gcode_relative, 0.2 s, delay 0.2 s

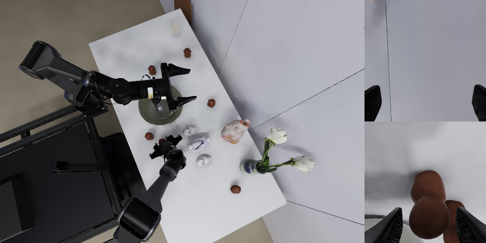R 242 -19 51, -14 51 -85, -98 -18 5, 51. L 408 65 375, 95 -20 -23, 21 98 1, 88. Camera 279 -163 953, 10 21 -97, 91 -41 0

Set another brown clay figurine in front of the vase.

T1 G91 G1 X-0.2 Y-0.2 Z-0.4 A-0.1 B-0.3 C0.0 S10.9
T2 G91 G1 X0.0 Y0.0 Z0.0 A0.0 B0.0 C0.0 S88.3
